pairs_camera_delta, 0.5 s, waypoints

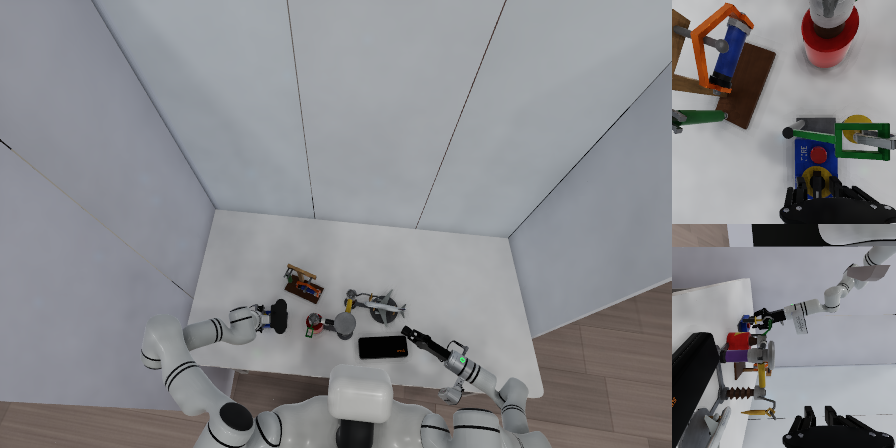R 208 317 1126, -84 -49 24, 1 -46 -89, 19. L -253 323 1302, -2 22 98, -2 98 -22, 34. Camera 1349, -1 -46 -89

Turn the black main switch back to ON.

R: position x=+0 y=+0 z=+0 rotation rx=+0.1 ry=+0.0 rz=+0.0 grip=-1 | L: position x=-1 y=+0 z=+1 rotation rx=+0.4 ry=-0.3 rz=+0.1 grip=-22
